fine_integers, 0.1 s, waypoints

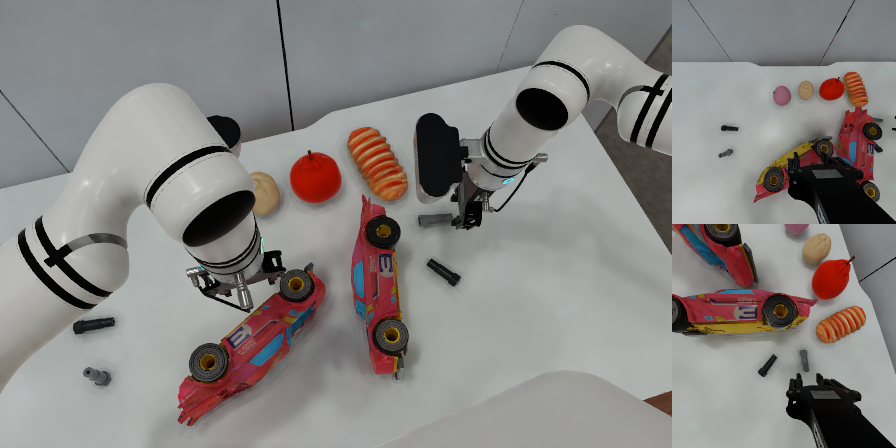R 425 -227 69, 15 1 -99, 94 -31 14, 34. L 357 88 171, 18 0 -98, 1 -100 0, 47. Camera 122 48 748, 43 -12 -89, -28 -96 0
42484,-22699,6938,24752,17933,1930,3384,35713,8809,17127,-31267,-157,-2820,4742

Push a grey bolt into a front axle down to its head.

43155,-22527,5990,23720,19076,1665,3300,35732,8871,17175,-31269,-84,-2794,4853
